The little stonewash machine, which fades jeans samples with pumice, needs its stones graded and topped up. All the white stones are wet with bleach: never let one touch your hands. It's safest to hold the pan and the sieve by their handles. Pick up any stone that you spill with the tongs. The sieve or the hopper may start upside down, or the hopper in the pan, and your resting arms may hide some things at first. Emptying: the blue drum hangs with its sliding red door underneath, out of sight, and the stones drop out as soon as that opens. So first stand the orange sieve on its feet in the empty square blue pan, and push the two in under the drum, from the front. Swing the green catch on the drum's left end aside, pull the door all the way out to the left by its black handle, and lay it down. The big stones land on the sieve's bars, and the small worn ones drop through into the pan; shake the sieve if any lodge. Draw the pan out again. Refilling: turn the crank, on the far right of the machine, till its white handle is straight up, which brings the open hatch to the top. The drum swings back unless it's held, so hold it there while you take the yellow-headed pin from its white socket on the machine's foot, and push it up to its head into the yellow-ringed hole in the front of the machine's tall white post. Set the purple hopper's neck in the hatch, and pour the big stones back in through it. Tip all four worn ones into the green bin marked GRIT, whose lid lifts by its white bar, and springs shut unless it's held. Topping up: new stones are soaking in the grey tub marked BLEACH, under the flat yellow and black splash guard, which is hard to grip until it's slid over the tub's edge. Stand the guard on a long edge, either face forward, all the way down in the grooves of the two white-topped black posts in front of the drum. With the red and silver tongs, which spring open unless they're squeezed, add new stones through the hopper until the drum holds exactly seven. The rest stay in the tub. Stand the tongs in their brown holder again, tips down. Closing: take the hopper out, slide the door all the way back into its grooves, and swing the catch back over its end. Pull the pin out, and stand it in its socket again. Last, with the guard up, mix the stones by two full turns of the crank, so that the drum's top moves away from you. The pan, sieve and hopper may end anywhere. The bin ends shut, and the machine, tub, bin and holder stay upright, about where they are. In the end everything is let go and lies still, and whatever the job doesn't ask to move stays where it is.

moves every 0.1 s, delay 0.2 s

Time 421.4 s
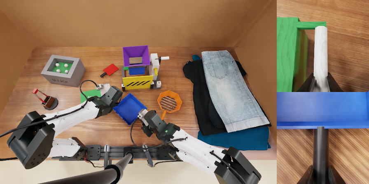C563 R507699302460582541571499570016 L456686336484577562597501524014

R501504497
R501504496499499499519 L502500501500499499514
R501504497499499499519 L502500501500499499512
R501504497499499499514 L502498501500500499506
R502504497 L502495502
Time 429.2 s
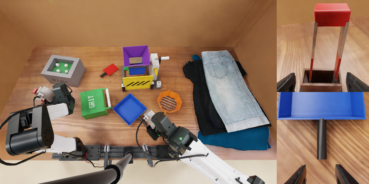C563 R512686296458580543571500570033 L367678332410534527528497596059

R499496501 L492510507497502499500
R499496500 L493509507497502499500
R499496500 L493509505498502499500
R500496501 L492509504
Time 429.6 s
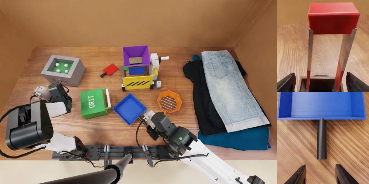C563 R512686296458580543571500570033 L363679334411535528529498596059

R500496501 L493510505
R499496500 L494510505497501499500
R499496500 L497508504
R499496501 L499506503
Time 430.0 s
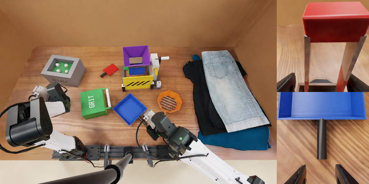C563 R512686296458580543571500570033 L360680335411535528529498596059

R500496501 L500506502
R500496501 L500506502
R499496500 L500506502
R499496500 L500506502
R499496501 L500505501
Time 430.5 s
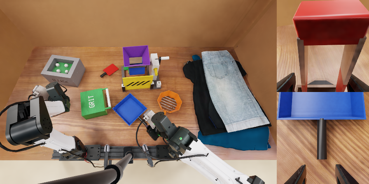C563 R512686296458580543571500570033 L360681335411536528529499596059

R500496501 L500502501
R500496501
R499496500
R499496500
R499496501
R500496501
R500496501
R499496500
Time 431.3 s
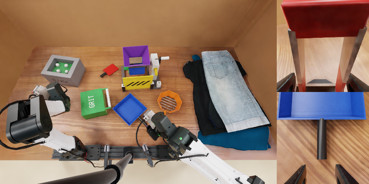C563 R512686296458580543571500570033 L360682335411536528530500595059

R499496500
R499496500
R500496501
R500496501
R499496501
R499496500
R499496500
R500496501
R500496501
R499496500
R499496500
R499496501
R500496501
R500496501
R499496500 L500500500500500500495
R499496500 L500500500500500500495
R499496501 L500500500500500500490
R500496501 L500500500500500500490
R500496501 L500500500500500500490
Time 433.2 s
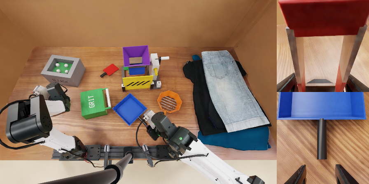C563 R512686296458580543571500570033 L360682335411536528530500595051

R499496500 L500500500500500500490
R499496500 L500500500500500500490
R499496501 L500500500500500500490
R500496501 L500500500500500500490
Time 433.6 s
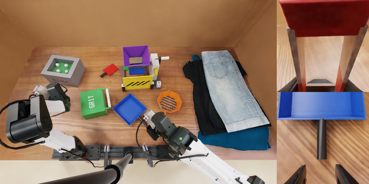C563 R512686296458580543571500570033 L360682335411536528530500595035

R500496501 L500500500500500500490
R499496500 L500500500500500500490
R499496500 L500500500500500500490
R499496500 L500500500500500500490
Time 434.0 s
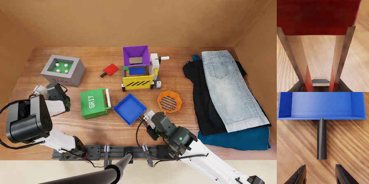C563 R512686296458580543571500570033 L360682335411536528530499595022

R500496501 L500500499500500500490
R500496501 L500500499500500500495
R499496501 L500500499500500500495
R499496500 L500500499500500500495
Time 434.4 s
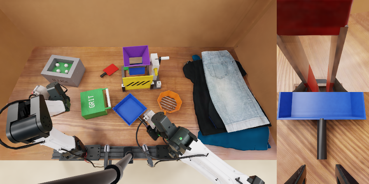C563 R512686296458580543571500570033 L360682335411536528530499595019

R499496500 L500500499500500500505
R499496501
R500496501
R500496501
R499496500
R499496500
R499496501
R500496501
R500496501
R499496500
R499496500
R499496501
R500496501
R500496501
R499496500
R499496500
R499496501
R500496501
R500496501
R499496500
R499496500
R499496501
R500496501
R500496501
R499496500 L499481503504500502500
R499496500 L497462506508500503500
R499496500 L497456505508500503500
R500496501 L497458506507500503500
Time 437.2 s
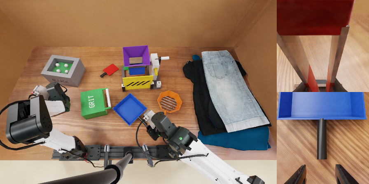C563 R512686296458580543571500570033 L360679335411536529530498595019

R500496501 L497463508505500502500
R499496501 L497465507504500501500
R499496500 L498461508505501502500
R499496500 L499458509506501502500
